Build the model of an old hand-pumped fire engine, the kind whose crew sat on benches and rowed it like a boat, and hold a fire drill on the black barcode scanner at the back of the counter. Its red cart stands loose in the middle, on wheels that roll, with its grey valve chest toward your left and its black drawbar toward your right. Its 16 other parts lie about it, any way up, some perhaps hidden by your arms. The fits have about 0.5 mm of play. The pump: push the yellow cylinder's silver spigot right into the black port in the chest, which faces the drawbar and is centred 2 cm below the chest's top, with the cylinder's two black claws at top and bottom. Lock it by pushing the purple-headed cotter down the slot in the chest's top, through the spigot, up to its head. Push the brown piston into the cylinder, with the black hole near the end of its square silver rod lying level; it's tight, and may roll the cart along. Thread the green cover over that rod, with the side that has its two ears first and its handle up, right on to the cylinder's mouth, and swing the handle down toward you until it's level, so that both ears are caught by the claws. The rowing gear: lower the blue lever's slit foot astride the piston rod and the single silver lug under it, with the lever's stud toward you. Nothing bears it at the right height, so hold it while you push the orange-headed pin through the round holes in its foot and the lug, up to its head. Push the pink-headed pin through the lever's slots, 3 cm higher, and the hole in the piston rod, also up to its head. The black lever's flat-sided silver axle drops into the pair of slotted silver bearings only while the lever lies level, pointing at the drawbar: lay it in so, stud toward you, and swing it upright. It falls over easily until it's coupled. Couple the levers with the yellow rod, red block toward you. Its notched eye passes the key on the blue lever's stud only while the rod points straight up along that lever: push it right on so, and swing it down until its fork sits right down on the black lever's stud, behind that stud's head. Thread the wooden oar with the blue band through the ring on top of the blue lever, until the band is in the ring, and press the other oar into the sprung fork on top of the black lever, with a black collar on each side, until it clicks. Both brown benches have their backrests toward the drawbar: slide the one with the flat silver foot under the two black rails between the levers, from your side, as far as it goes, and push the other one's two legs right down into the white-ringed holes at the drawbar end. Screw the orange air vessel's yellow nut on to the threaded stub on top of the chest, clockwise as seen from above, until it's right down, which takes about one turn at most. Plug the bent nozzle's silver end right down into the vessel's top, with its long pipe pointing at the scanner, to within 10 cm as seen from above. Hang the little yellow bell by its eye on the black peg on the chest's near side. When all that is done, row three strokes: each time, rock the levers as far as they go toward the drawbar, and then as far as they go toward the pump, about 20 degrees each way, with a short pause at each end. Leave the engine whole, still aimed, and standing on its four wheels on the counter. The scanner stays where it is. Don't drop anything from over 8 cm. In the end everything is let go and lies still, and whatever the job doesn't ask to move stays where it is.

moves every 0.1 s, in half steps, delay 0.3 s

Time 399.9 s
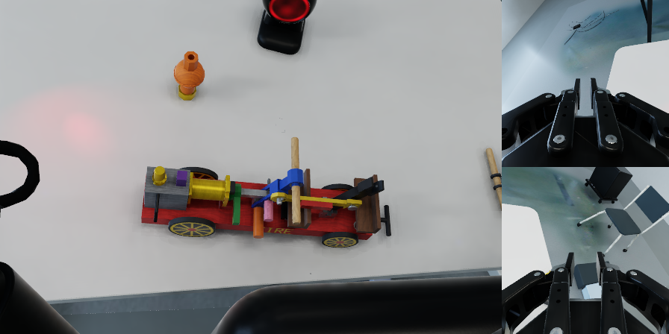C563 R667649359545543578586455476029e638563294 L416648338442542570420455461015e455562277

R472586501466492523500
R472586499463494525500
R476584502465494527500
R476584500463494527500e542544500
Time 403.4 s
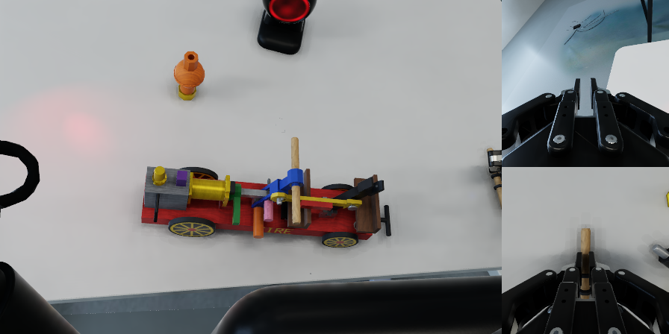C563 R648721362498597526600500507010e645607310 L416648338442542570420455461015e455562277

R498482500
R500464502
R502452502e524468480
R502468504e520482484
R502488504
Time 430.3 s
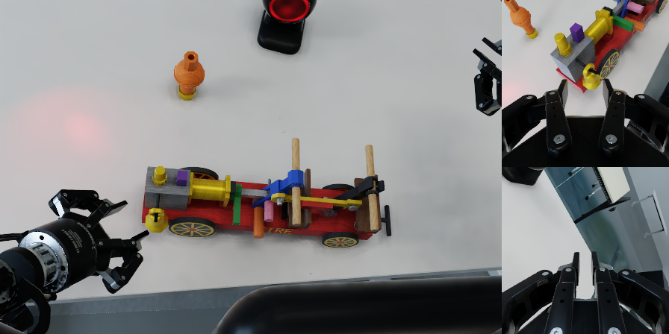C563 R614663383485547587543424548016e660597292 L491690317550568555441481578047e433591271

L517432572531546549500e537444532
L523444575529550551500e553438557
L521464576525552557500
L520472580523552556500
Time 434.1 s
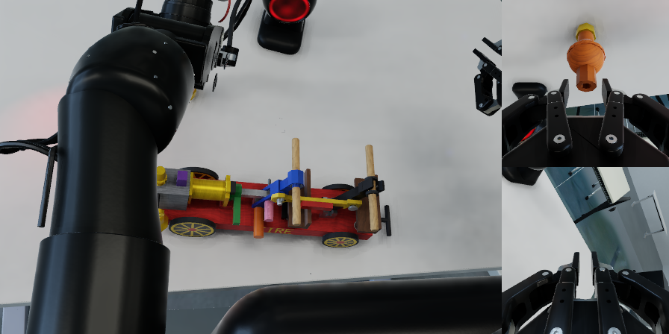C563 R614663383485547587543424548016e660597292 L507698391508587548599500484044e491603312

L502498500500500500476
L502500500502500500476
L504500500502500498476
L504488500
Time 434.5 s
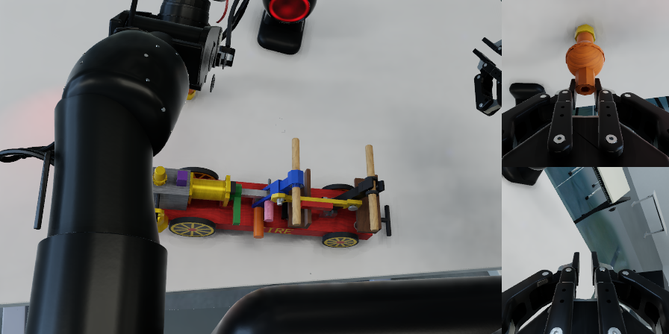C563 R614663383485547587543424548016e660597292 L507699391507587548599500485024e490604312

L502478500
L502460502
L502448504
L501462506
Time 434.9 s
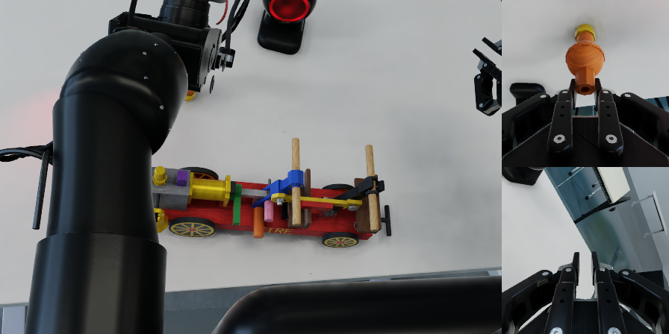C563 R614663383485547587543424548016e660597292 L507698391508587548599500485024e489603312

L501480506
L502494502
L502494502e492502499
L502494504e492502499
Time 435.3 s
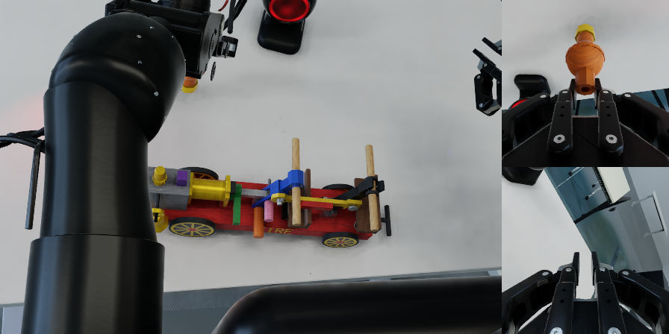C563 R614663383485547587543424548016e660597292 L507692391508587549599500485024e488598312

hold
hold
hold
hold
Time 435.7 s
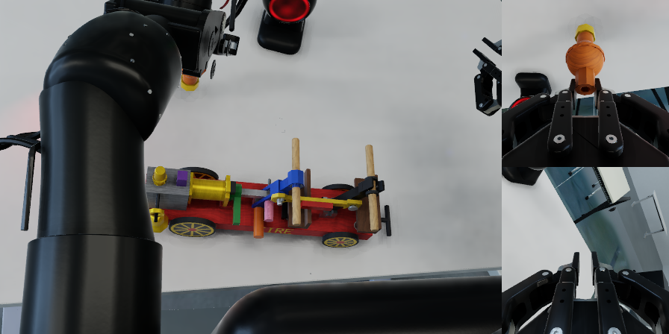C563 R614663383485547587543424548016e660597292 L507691391508587549599500485024e488598312

R490516479492496499500 L501474492
R480532458484494496500 L497448486
R471544441474490496500 L493412469502498500490
R466546434468488495500 L490394453502496502490
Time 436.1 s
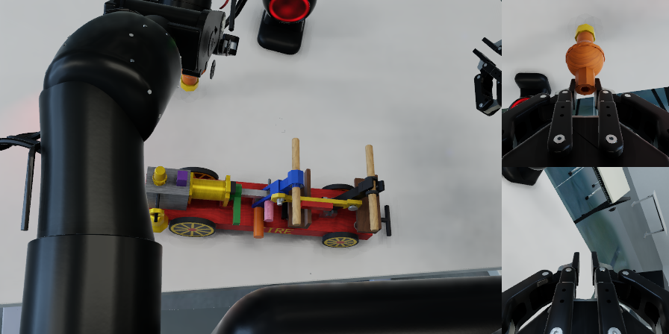C563 R614664382485548587542424549016e660597292 L507691390508587548599499485024e487596311

R468544435464486495500 L490384441502494500490
R466544434460484494500 L490378441504494500490
R470542437460482494500 L488384433504494500490
R466542438460480494500 L491390427504494500490
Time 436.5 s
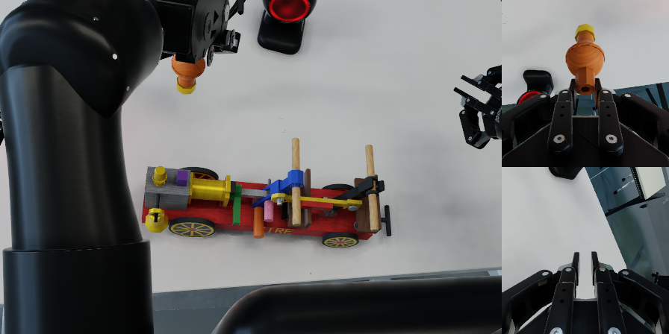C563 R608674369481565573535435567016e660595292 L506677381506588547599500487024e483581306

R469542441458480494505 L486414410504494500490
R466542440458480496505 L486432398504494500490
R466544440460482496500 L483472388
R464546436462480496500 L482498392504496500490e487460430
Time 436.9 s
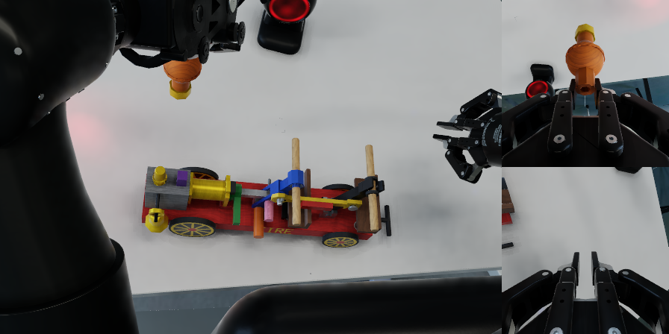C563 R602684355476585547523458588017e658593294 L503657365503588547600500492024e477562292

R466546436466482497500 L484520410e500474458
R466546438470484499500e458506542 L492524435
R471550449478488500500e460514540 L497532464
R475550467486492499500 L500540484
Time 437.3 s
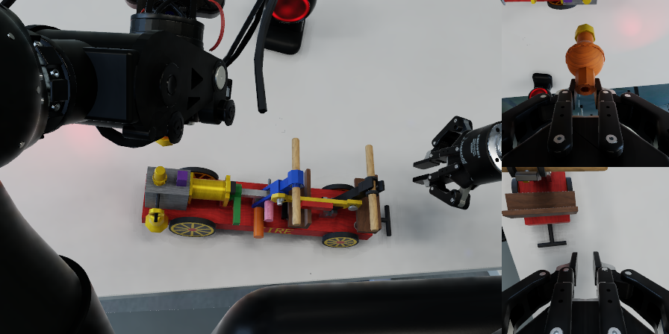C563 R596694341474595517510485598021e652594302 L499654343501588548600501497024e472553279

R480548482492496499500 L501528494
R487548489 L499514492e515498507
R492528495 Le512496499
R496512496
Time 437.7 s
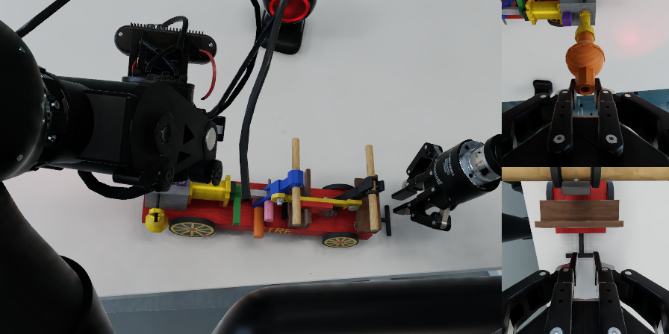C563 R590703332474597502503499600021e646597308 L498660337501587549600501497024e472553279

L502496502
L502496502
hold
hold
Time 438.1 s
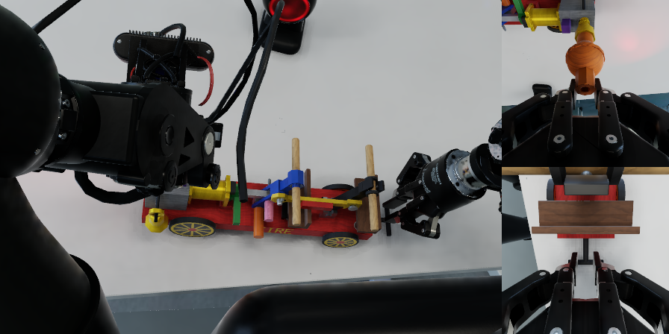C563 R589708331474597500502500600021e644600310 L498661336501588548600501497024e474553280

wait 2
R496516500
R492530499
R490536495
R490534497
R492526497
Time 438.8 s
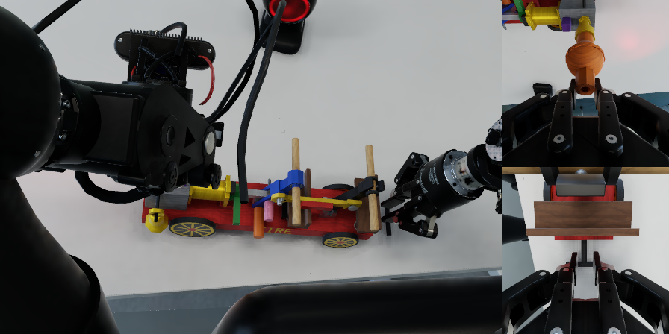C563 R589709332474597501502500600021e643601311 L498661337501587549600501497024e474553280

R494518497
R498508498500500500478
R498502500500500500478
R500500500500500500489
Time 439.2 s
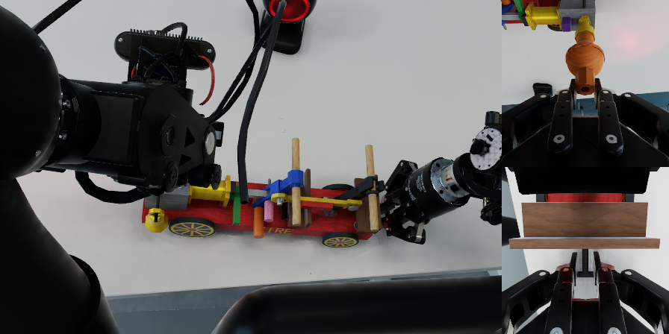C563 R587715331474597500502500600021e641606313 L498661337501587549600501497024e474553280

R500500500500500500492
R500500500500500500492
R500500500500500500492
hold
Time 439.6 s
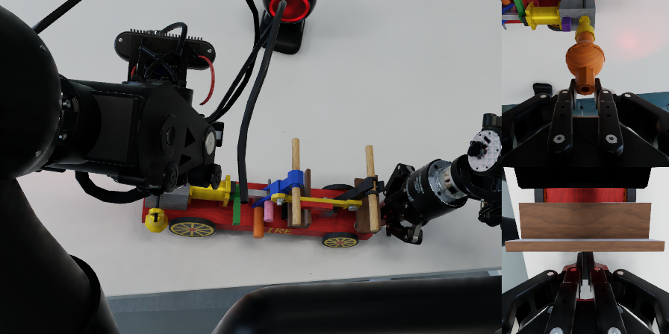C563 R587717331474597500503500600008e640606313 L498661337501587549600501497024e474553280

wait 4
L500500500498500498490
L500502500
hold
L500506502
L500510500
L500514498
L500514498
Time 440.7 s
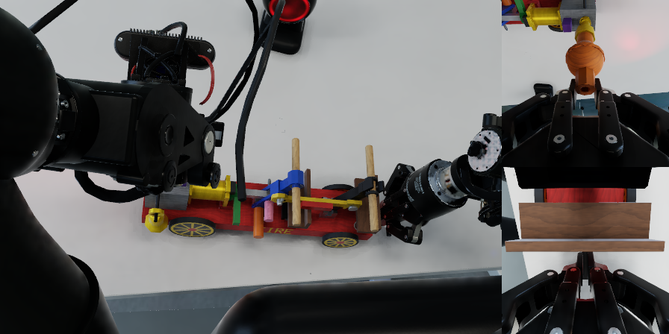C563 R587717331474597500503500600008e640606313 L498661337502587548600500496024e473553280

L498514496
L498514496
L500516496
L500518496
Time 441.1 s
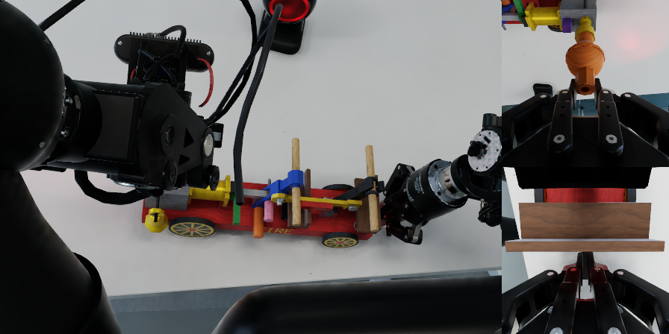C563 R587717331474597500503500600008e640606313 L498662337502587549600500496024e474554281

L500518496
L500518496
L500518498
L500516498
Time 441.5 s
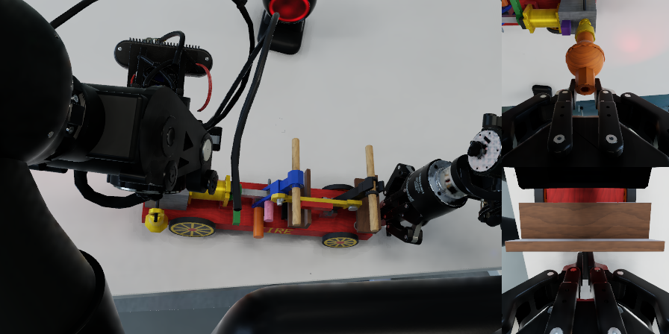C563 R587717331474597500503500600008e640606313 L498664337501587549600500497024e474555283

L500514498
L500514498
L500514498
L500512498
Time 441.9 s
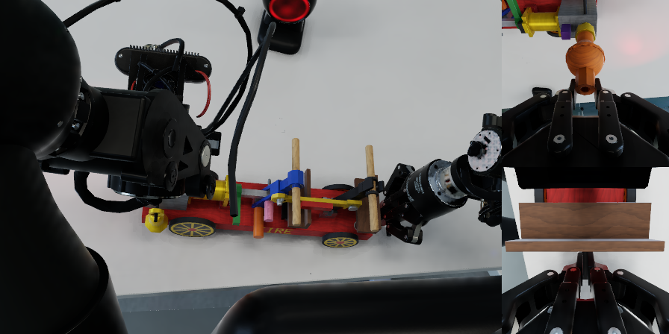C563 R587717331474597500503500600008e640606313 L498667337502587549600500496024e475557286

L500512498
L500510498
L500500500500500500490
L500500500
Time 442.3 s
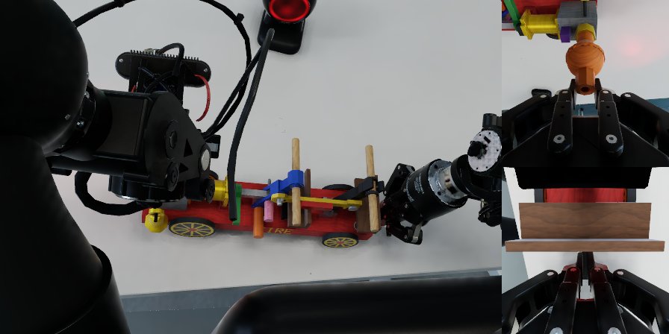C563 R587717331474597500503500600008e640606313 L498669337502587549600500496024e475558287

L500500498
L498498498
hold
hold
hold
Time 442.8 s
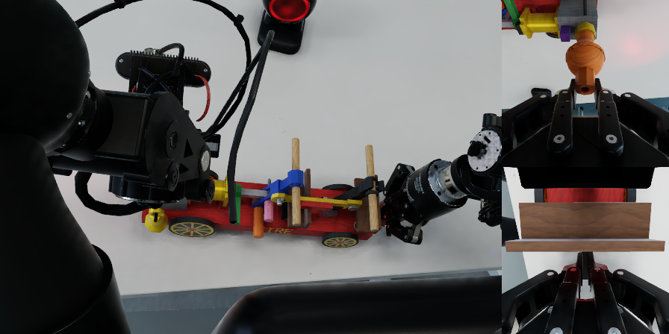C563 R587717331474597500503500600008e640606313 L498669337501587549600500496024e475558287

hold
L502500498500522500490
L506502499500544500490
L508502497500566498490
L508502497500580498490
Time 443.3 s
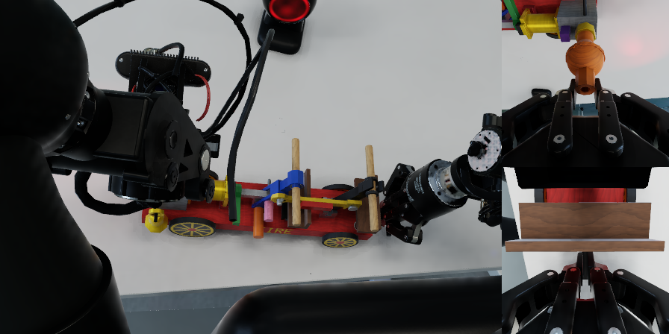C563 R587717331474597500503500600008e640606313 L498669337502587549600500496024e475558287

L507500495498586498490
L507502495498590498490
L505502492500586498490
L503504494500582498490
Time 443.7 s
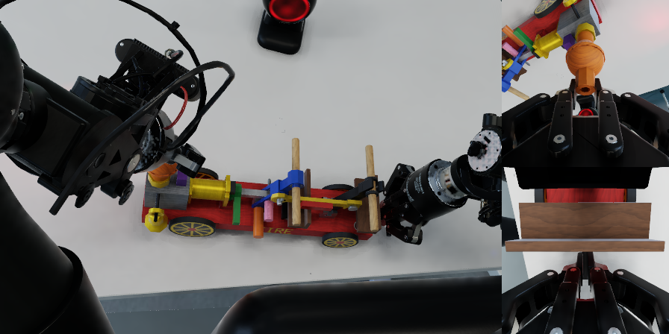C563 R587717331474597500503500600008e640606313 L500669337523587543587501450024e469558284

L503504494498568498490
L503506494498558500490
L502506496500532500514
L502506500500508500511
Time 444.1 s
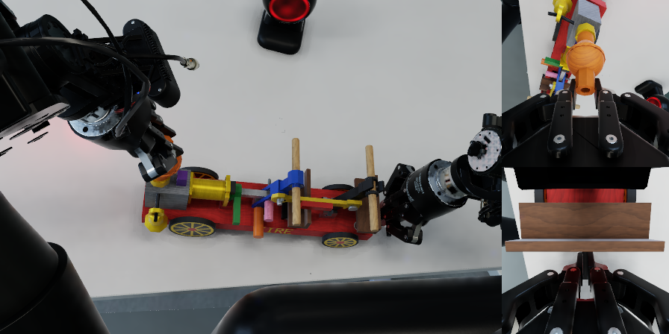C563 R587717331474597500503500600008e640606313 L501669335547587517533501405024e464563287

L502506498498500500508
L500504498
L500504498
L500504498
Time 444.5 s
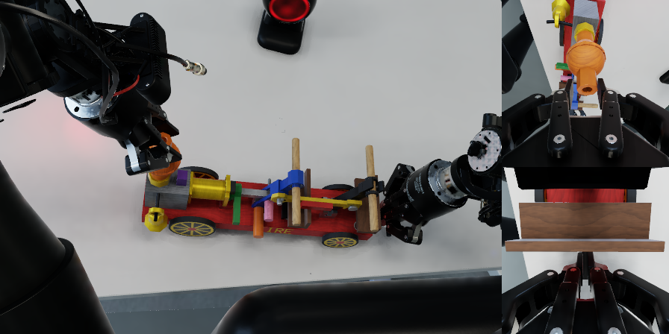C563 R587717331474597500503500600008e640606313 L502669334549587508514501401033e465566291

L500502502500472500500
L497502506500446500500
L495496506500422500500
L493494509500406500500
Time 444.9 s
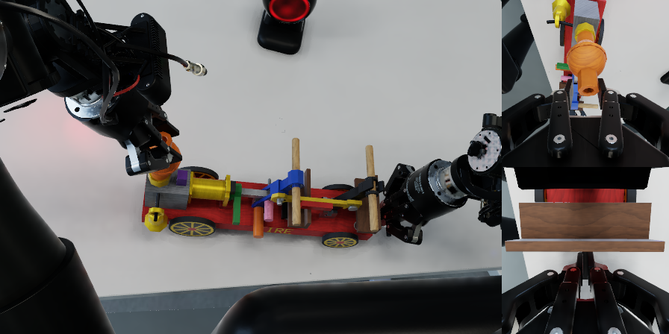C563 R587717331474597500503500600008e640606313 L502669335549587509518500402033e465565290

L492496501498400500500
L492496501500396500500
L492498495498396502500e551484513
L491500493498394502500e572492529
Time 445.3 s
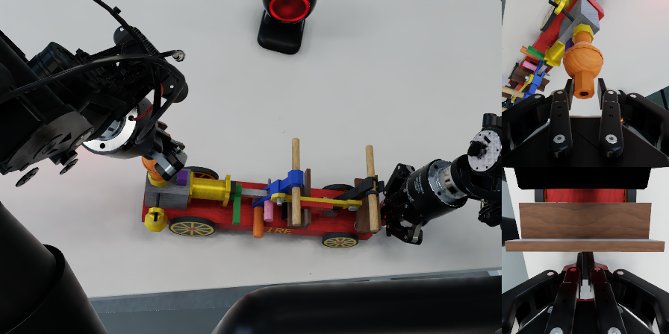C563 R587717331474597500503500600008e640606313 L500670337535587536572500431033e465561285

L487502493498390504500
L485504489498384504500e597508541
L489506485496390502500e601512536
L491504487498396504500e596516529
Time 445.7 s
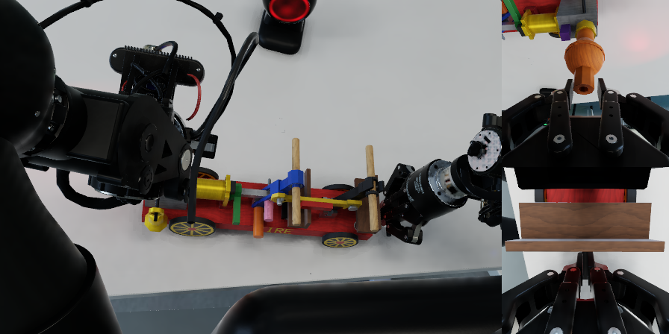C563 R587717331474597500503500600008e640606313 L498669338502587550600499498033e474559287

L499502492500416504500e580516522
L504502498500440502500
L500502502500470500466
L502502502500494500466e514500499
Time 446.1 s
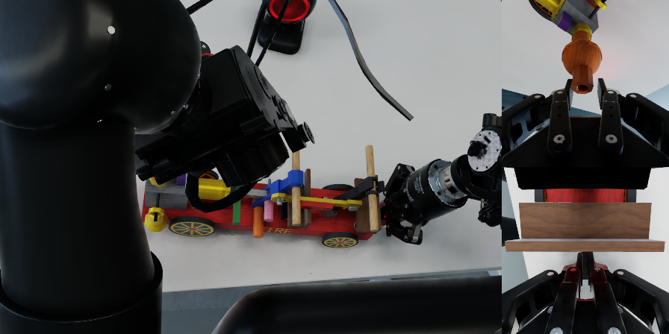C563 R587717331474597500503500600008e640606313 L495669335468587536575500566033e489561293

L500502500500500500476e511496495
L500500500500500500476
L500500500500500500476
L502502502500526500490
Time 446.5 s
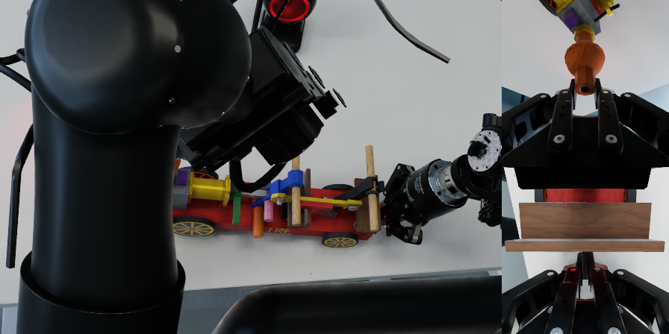C563 R587717331474597500503500600008e640606313 L495669335461587529560500580024e495562295

L506504505500550500490
L510504503500574498490e493470469
L512504501498590498490e483468466
L511502493498598500490
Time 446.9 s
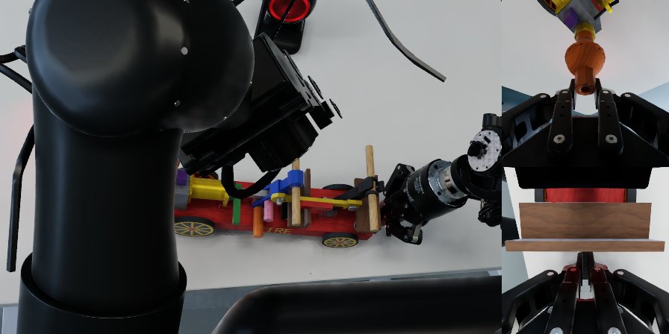C563 R587717331474597500503500600008e640606313 L495669336464587535570501571024e495561293

L511504493498600500490
L509504491496600500490
L509502491496600500490
L507504489498604500490
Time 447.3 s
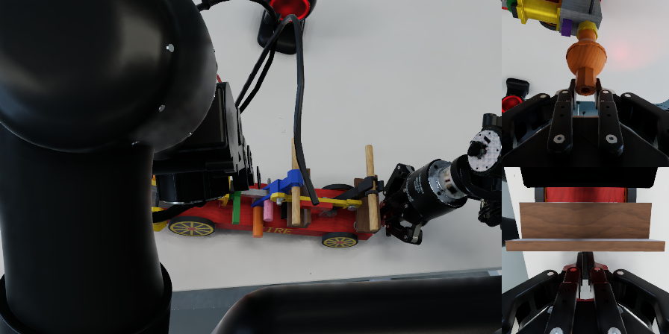C563 R587716331474597500503500600008e640606313 L498669338494586550599501511024e490556288

L507504489498606498490
L505504490498602498490
L503504490498592498490
L501502492500576498490
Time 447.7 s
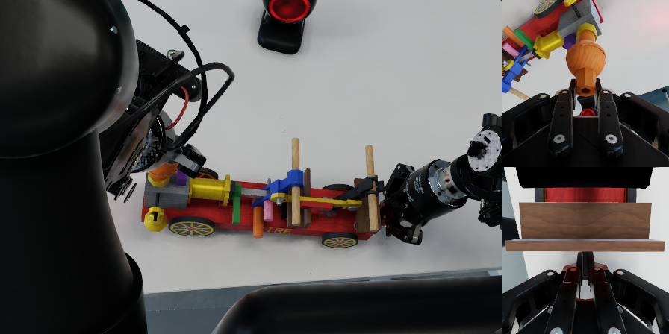C563 R587717331474597500503500600008e640606313 L501670337529587540580501440024e482556288

L498502496500562500490
L500502498500532500514
L500504502500508500511e488508503
L500502502500500500509e488502499
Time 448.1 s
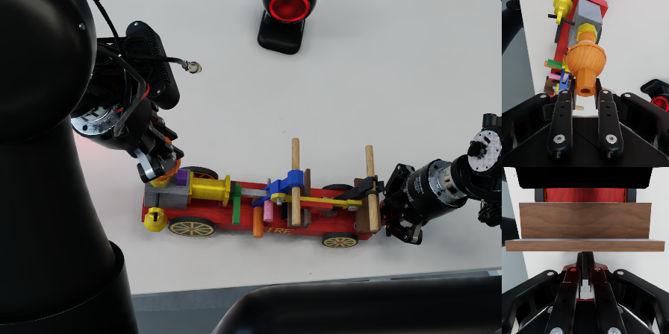C563 R587717331474597500503500600008e640606313 L502670334547587514528500404024e477562293

hold
hold
hold
L497500506500474500500
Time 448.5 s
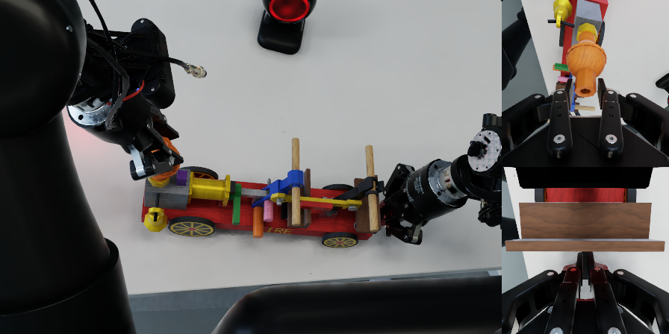C563 R587717331474597500503500600008e640606313 L502670334548587509519500402033e476564294

L497500508500448500500
L496496504500422500500
L493494505500406500500
L494496499498400500500
L494496499500396500500
